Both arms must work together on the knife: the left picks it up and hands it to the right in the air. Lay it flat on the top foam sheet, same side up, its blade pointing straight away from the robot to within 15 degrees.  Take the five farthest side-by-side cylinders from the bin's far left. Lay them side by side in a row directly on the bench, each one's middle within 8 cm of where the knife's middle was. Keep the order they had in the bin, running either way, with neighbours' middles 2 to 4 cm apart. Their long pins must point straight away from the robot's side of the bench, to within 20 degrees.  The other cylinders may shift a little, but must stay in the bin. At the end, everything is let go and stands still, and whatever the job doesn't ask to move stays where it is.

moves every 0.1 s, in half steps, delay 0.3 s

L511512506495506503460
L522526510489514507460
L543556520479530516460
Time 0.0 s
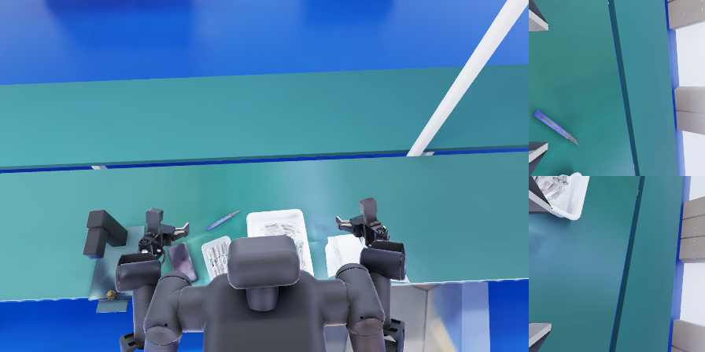C559 R574771370474559577595500531107e575762254 L412772365519558579597499477107e411761248

L560580528468542523464
L572598532463550527477
L570602534462552528488
L561610529459552531500
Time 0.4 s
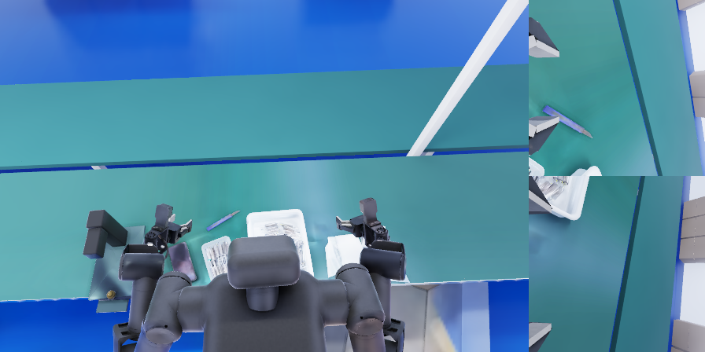C559 R574771370474559577595500531107e575762254 L420782369527571565591504459055e401757258

L553608527459554531500
L529598518467546528500
L508588512474536523500
L500566503484520513500
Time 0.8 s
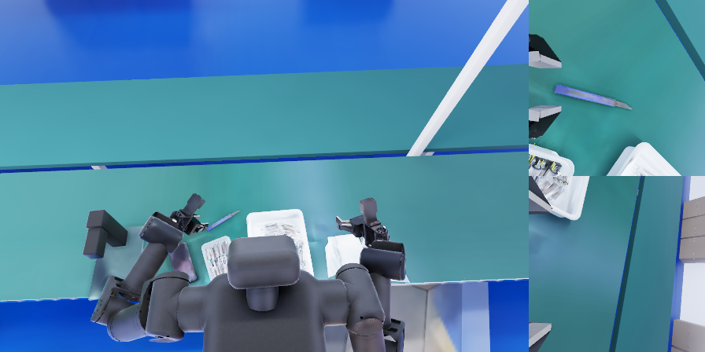C559 R574771370474559577595500531107e575762254 L432802373530589536572504431044e388750281

L500540503495508506500
L500518500
L500506500
hold
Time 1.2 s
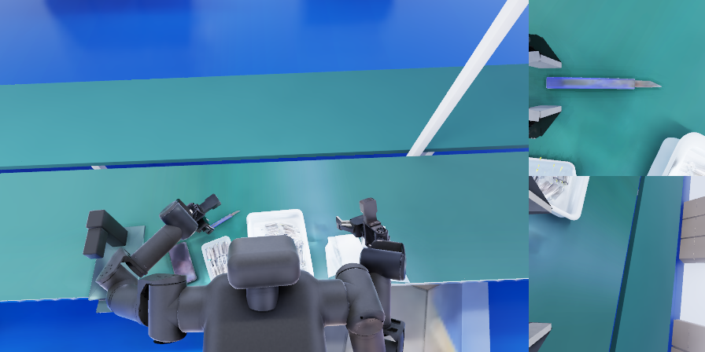C559 R574771370474559577595500531107e575762254 L434818375523596516555500417044e387744298

hold
L499504502
L497510503
L497510503
L499512502500498500489
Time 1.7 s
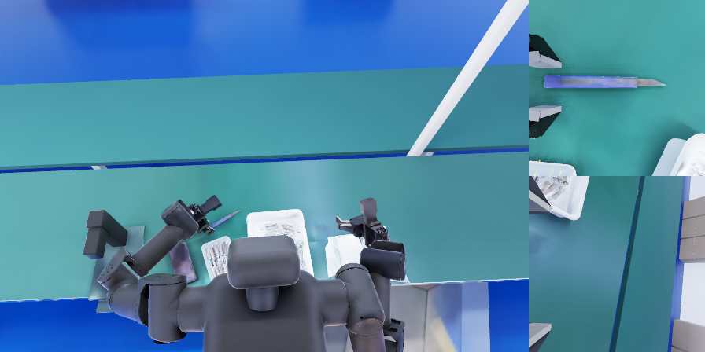C559 R574771370474559577595500531107e575762254 L434819375523596515555500417044e388745299

L499512502500498500489
L499512502498498499492
L499512502
L500512500
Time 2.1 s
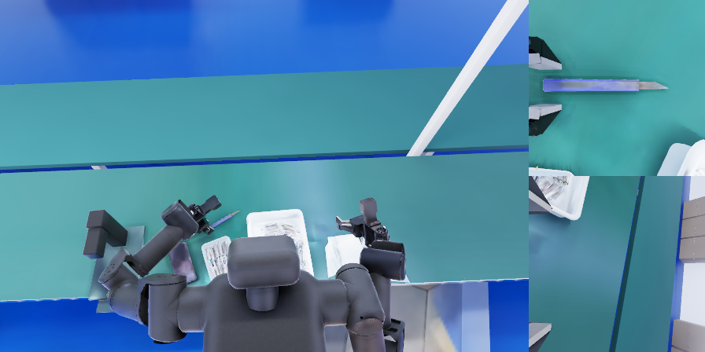C559 R574771370474559577595500531107e575762254 L434821376523596516556500417035e388745299

L500510500
L500510500
L500510500
L501512498
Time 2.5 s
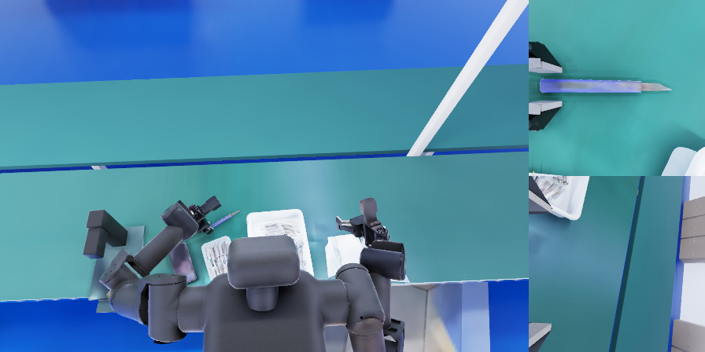C559 R574771370474559577595500531107e575762254 L433823376523596515556500417033e389746299

L501512498
L503512497
L500500500
L500500500
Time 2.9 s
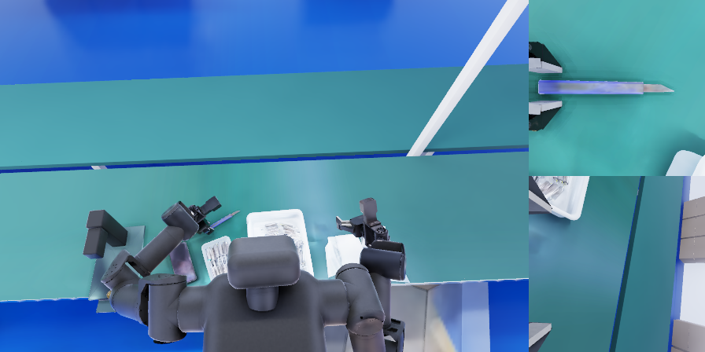C559 R574771370474559577595500531107e575762254 L433825376523596516556500417033e390747299

hold
hold
hold
hold
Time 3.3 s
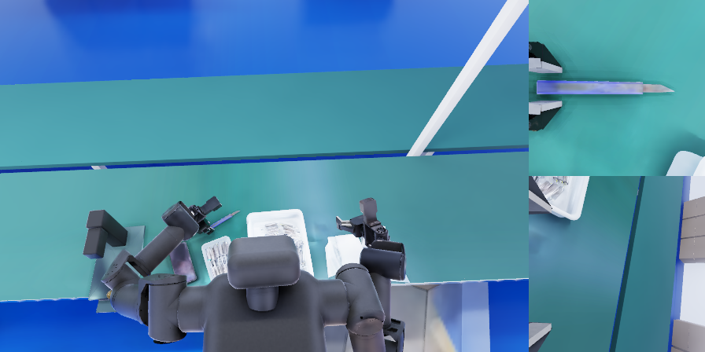C559 R574771370474559577595500531107e575762254 L433825377523596516556500417033e390747299

L500500500500500500468
L500500500500500500468
L503502497500500500479
L501502496500500500485
L501502496500500500485
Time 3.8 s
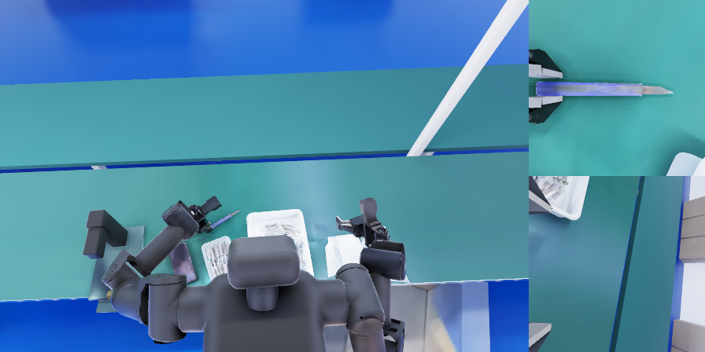C559 R574771370474559577595500531107e575762254 L433824377523596516556500417016e390747299

L501502496500500500485
R488504508499506507460 L500482497
R479508516500512513460 L500464497
R448516533496524530460 L515426507506504502490
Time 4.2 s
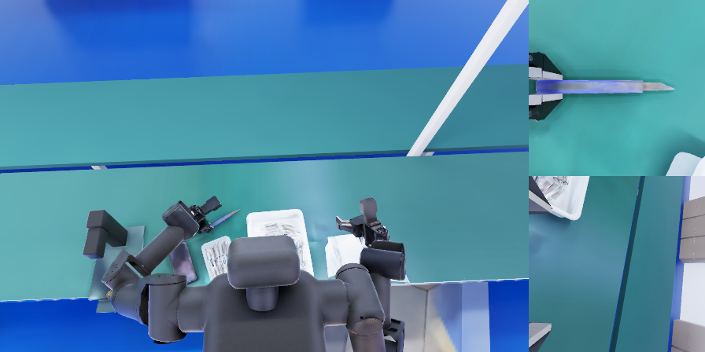C559 R574771370474559577595500531107e573763255 L433824377523596516556501417016e389746299

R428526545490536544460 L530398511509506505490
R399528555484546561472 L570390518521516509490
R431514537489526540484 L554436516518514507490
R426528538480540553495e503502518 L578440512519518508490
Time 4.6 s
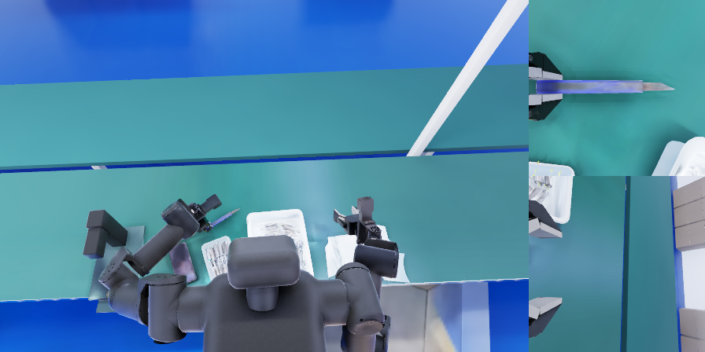C559 R566775375478558578597519513055e564767261 L436812376522596516555502417016e389745301

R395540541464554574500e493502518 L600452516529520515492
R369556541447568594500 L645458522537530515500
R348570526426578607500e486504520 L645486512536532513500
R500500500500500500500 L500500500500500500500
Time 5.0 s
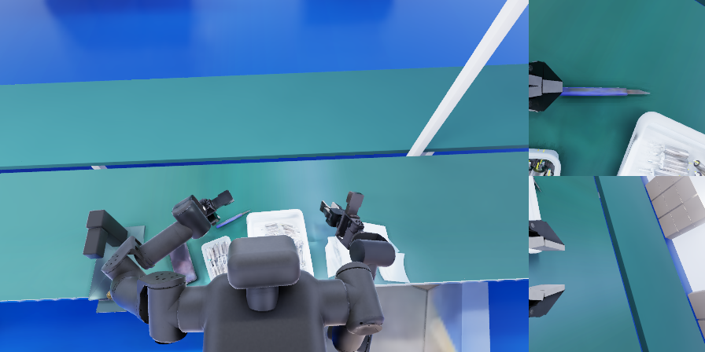C559 R553777383477556580591540498039e559769267 L451799380516594531544521413000e392744307

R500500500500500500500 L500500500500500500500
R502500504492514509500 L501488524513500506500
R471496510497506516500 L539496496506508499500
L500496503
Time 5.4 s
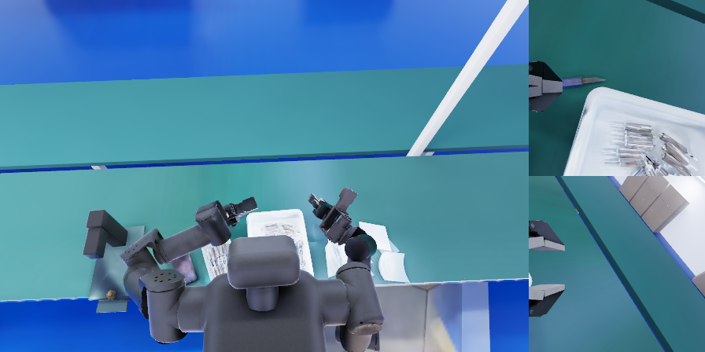C559 R549778387481556581583554483039e562768267 L461798382513591540537533413000e399746313

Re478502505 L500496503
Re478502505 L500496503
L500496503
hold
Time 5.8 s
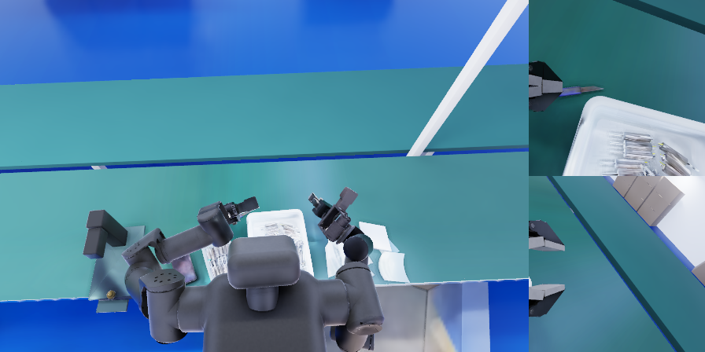C559 R545777388479556580578559480039e559769268 L466798381515590541534535412000e400746314

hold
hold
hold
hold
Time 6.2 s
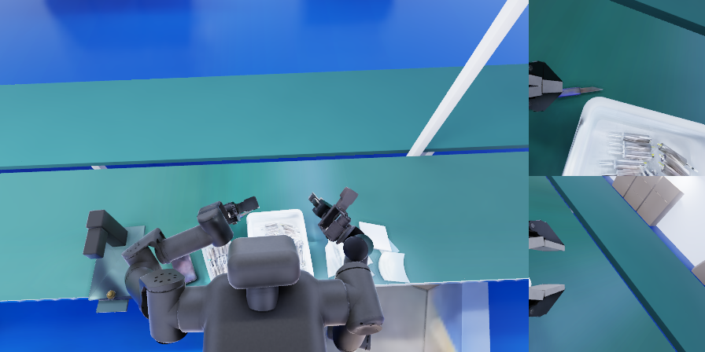C559 R545777389479555580578559480039e557769268 L466798382515590542534535413000e400746314

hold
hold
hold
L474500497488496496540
